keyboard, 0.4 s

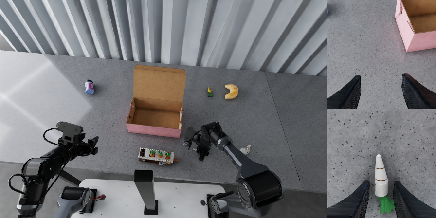R 207 821 316, 3 100 0, 34 -1 94, 28. L -273 655 299, 19 66 73, 96 1 -27, 50. Camera 834, 2 83 56, 100 -3 0

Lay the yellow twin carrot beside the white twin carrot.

R> r44 w37 i7 e8 j2 z8
